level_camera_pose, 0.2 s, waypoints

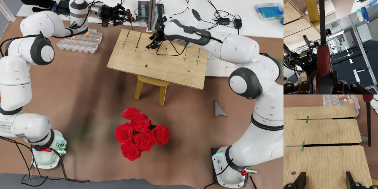R 64 939 823, -62 77 17, 27 0 96, 71. L -62 843 931, 98 11 -16, 19 -36 91, 30. Camera 1196, 2 90 44, 100 -2 0
R516735456438577517527500596071 L485711483598511484519464591030

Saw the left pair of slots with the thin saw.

R516738456438577516526501597070 L481711480597515480524466591000
